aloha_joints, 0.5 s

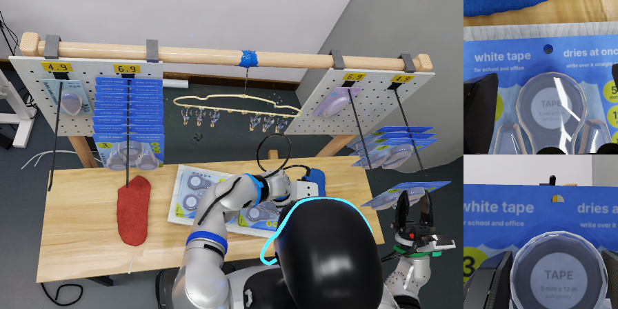R joints 26 -40 -18 0 74 -49 42, 195 -342 322, 86 5 51, 5 -100 0, 47. L joints -88 2 -92 39 -54 32 -31, 237 -143 86, -8 -53 -85, -99 12 2, 64. Camera -5 194 939, 41 -19 -89, -4 -98 19
[-1.532, 0.029, -1.608, 0.685, -0.951, 0.565, -0.538, 0.80, 0.447, -0.697, -0.309, 0.006, 1.293, -0.849, 0.731, 0.59]

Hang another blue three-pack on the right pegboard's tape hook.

[-1.519, 0.058, -1.632, 0.708, -0.915, 0.488, -0.592, 0.80, 0.449, -0.699, -0.311, 0.009, 1.292, -0.851, 0.731, 0.35]
